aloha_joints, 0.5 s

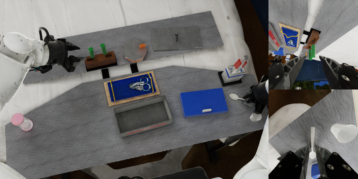R joints 33 -66 -125 -98 -81 33 -26, 316 -425 157, 14 21 -97, -83 56 0, 17. L joints 154 52 -125 -69 88 -5 47, 562 147 313, 29 -65 -70, 92 40 0, 42. Camera 72 65 1143, 35 -8 -93, -22 -98 0
[2.684, 0.909, -2.174, -1.212, 1.543, -0.080, 0.821, 0.52, 0.570, -1.158, -2.181, -1.703, -1.420, 0.576, -0.460, 0.21]

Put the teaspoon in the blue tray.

[2.684, 0.909, -2.174, -1.212, 1.543, -0.080, 0.821, 0.52, 0.677, -1.196, -2.233, -1.752, -1.415, 0.573, -0.524, 0.00]
